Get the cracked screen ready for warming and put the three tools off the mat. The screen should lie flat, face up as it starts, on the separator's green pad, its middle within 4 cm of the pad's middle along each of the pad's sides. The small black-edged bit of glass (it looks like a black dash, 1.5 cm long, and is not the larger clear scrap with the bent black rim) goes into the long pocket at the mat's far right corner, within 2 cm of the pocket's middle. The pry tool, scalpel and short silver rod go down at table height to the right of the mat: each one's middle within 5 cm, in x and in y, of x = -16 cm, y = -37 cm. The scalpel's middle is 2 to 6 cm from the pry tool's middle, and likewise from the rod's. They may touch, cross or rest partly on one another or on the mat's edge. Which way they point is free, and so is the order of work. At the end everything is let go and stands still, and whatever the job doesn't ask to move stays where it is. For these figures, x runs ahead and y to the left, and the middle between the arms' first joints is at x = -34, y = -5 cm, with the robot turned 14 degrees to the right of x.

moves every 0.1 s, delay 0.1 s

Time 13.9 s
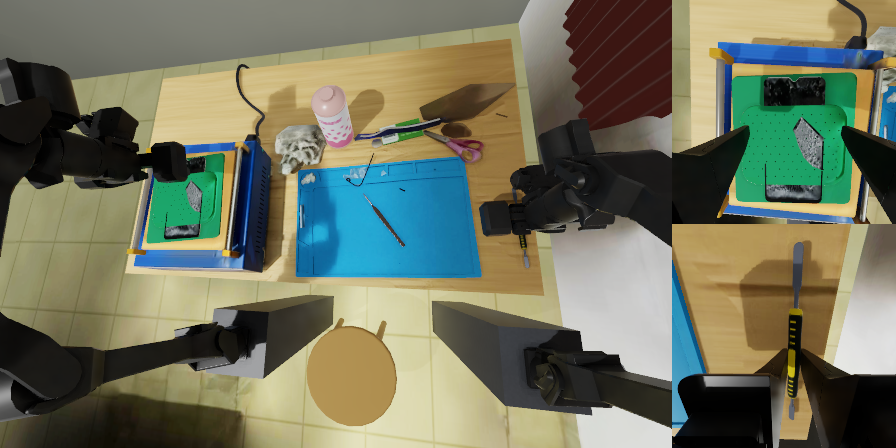C574 R568652277502600497600498503009 L396607301495597525600504503085

hold
hold
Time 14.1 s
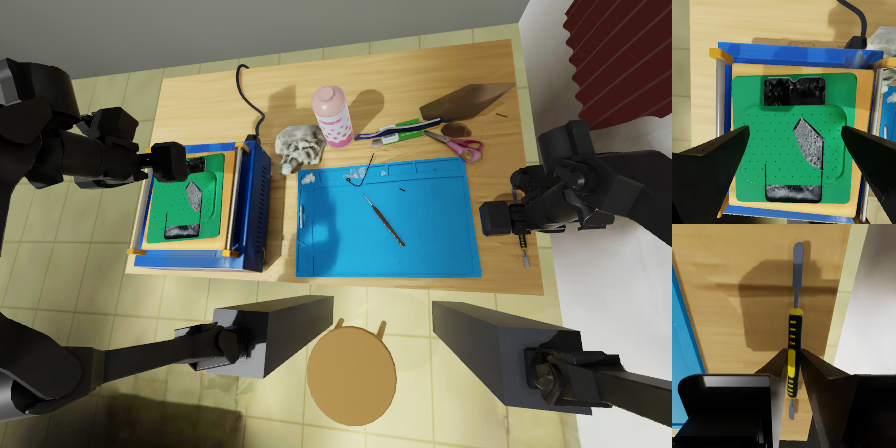C574 R568652277502600497600498503009 L396607301495597525600504503085

R500500500500500500514
R500499500500500500512
R500486500500500500511
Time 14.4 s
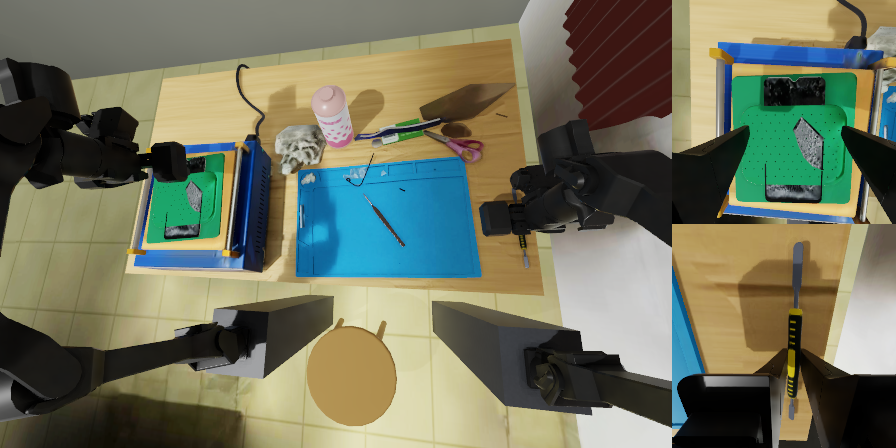C574 R568652277502600497600498502017 L396607301495597525600504503085

R499473500
R483463502500497500510
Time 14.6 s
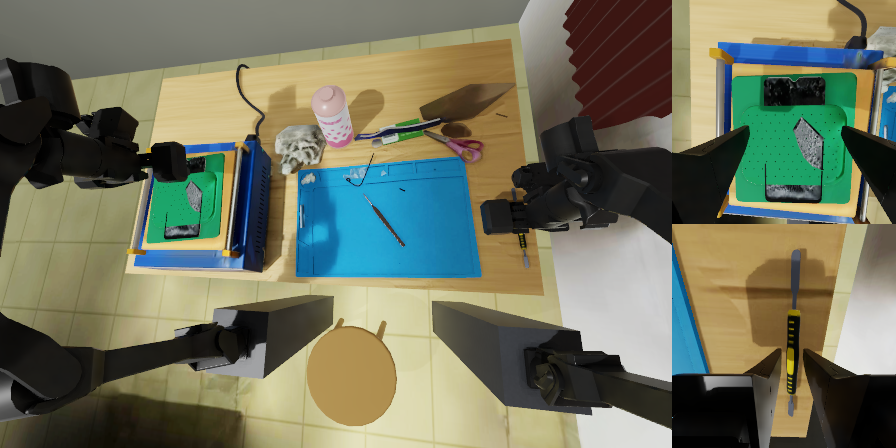C574 R568649277502600497600498502020 L396607301495597525600504503085

R466461504500495500510
R446475506501489500500
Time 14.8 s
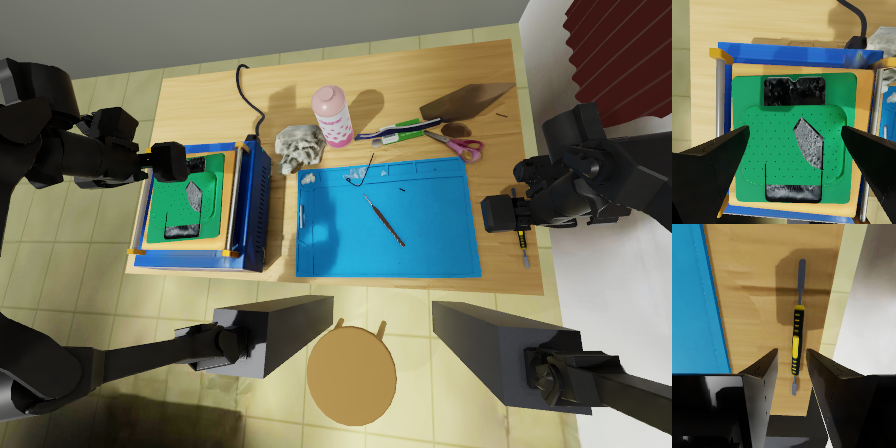C574 R566643277502600496600498504025 L396607301495597525600504503085

R436491507501484500500
R430500507500480501500
